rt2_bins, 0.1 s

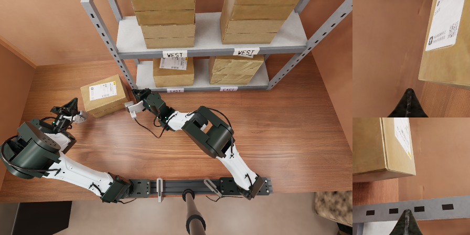R 424 227 106, 66 74 -13, 24 -5 97, 0. L 379 489 123, 96 -27 -7, -14 -24 -96, 0. Camera 50 10 786, 33 3 -94, -2 -100 -4

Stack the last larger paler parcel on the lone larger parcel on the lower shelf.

0 128 128 127 127 127 129 255 128 128 128 129 127 127 255
